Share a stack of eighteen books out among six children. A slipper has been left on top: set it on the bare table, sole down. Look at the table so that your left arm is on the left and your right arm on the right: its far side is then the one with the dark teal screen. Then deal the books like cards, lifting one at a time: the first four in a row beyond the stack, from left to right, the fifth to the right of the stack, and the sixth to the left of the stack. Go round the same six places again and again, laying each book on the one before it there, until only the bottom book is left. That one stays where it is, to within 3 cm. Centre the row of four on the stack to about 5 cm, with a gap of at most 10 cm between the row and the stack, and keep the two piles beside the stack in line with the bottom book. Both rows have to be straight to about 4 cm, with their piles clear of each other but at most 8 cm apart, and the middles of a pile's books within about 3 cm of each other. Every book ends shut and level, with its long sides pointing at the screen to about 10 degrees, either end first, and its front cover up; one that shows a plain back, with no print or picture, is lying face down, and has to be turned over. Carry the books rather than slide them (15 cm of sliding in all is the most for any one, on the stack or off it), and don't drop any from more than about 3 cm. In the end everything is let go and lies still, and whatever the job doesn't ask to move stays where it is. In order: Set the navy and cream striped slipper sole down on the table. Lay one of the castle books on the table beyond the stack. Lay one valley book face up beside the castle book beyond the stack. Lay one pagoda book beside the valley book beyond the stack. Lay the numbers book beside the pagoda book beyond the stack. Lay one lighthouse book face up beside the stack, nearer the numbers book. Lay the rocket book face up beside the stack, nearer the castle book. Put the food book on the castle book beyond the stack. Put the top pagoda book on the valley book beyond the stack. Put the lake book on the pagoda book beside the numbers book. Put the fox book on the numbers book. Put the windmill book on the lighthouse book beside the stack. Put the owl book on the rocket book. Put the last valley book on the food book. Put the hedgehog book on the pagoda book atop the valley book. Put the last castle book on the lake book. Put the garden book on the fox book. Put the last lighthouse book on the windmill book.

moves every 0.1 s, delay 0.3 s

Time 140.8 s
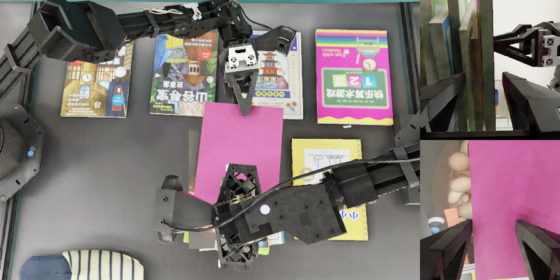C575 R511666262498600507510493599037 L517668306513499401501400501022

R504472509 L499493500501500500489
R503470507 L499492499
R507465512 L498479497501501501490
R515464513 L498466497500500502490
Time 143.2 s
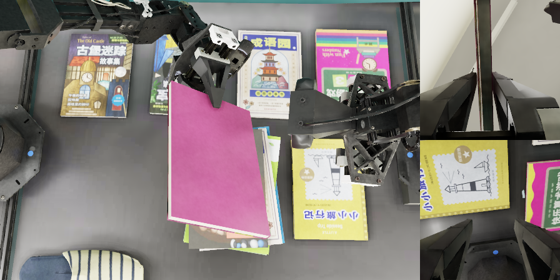C575 R556651291498600508512493599037 L502638299528469409557429541012

R502506500 L471479489488508516490
R501505499 L470480489489508516490
R500504499 L470483488490509516490
R500504499 L470485489490510516490
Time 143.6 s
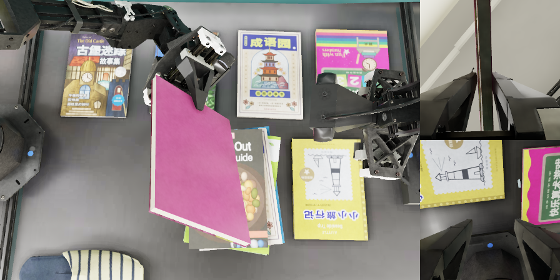C575 R562652293497600508512493599037 L495633296529464411571445545012

R500504499 L470487489491511517490
R500503500 L471489488491512517490
R500502500 L471492488492513517490
L472494488493513518490
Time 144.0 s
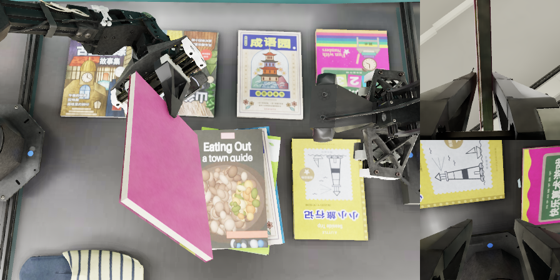C575 R562652293498600508512493599037 L485629292527460413585468541012

L472496488494514518490
L473497489495514518490
L475500490496514518490
L476501490497514518490
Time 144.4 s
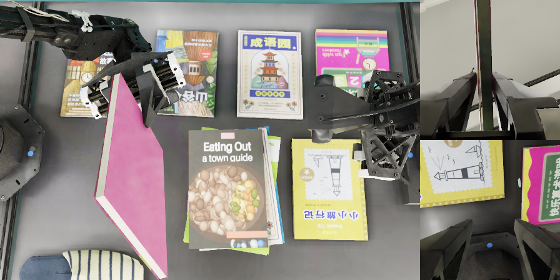C575 R562653293499600508511492599037 L476626287524458412595491530012

L477502491497515519490
L478503492498515519490
L479505493499514519490
L481506493500514519490
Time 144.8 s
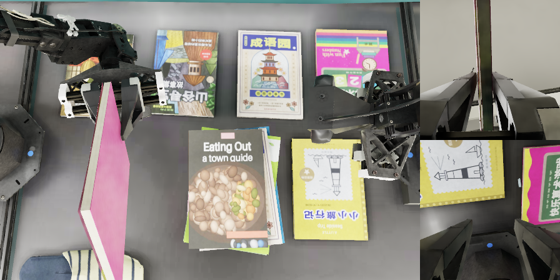C575 R562653293499600508511492599037 L468626284518460410598513514012

L483508495501514520490
L484509496501514520490
L485510496503513520490
L486511497503513520490
